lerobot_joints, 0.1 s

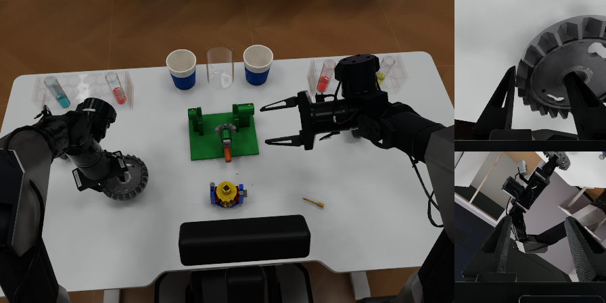R joints 17 105 -71 4 58 104, 342 -83 217, 12 94 -33, -79 -11 -61, 55. L joints -12 114 -77 50 -2 -34, 315 266 54, 1 -2 -100, 38 -92 2, 47. Camera -31 16 819, 47 -2 -88, -7 -100 -1
{"right_j1.pos": 17.4, "right_j2.pos": 104.6, "right_j3.pos": -71.3, "right_j4.pos": 3.6, "right_j5.pos": 58.5, "right_j6.pos": 104.0, "right_grip.pos": 58, "left_j1.pos": -11.6, "left_j2.pos": 114.4, "left_j3.pos": -77.5, "left_j4.pos": 49.8, "left_j5.pos": -2.1, "left_j6.pos": -33.7, "left_grip.pos": 49}

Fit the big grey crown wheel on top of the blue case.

{"right_j1.pos": 17.4, "right_j2.pos": 104.6, "right_j3.pos": -71.3, "right_j4.pos": 3.6, "right_j5.pos": 58.5, "right_j6.pos": 104.0, "right_grip.pos": 59, "left_j1.pos": -14.2, "left_j2.pos": 112.9, "left_j3.pos": -77.0, "left_j4.pos": 41.2, "left_j5.pos": -6.1, "left_j6.pos": -26.2, "left_grip.pos": 0}
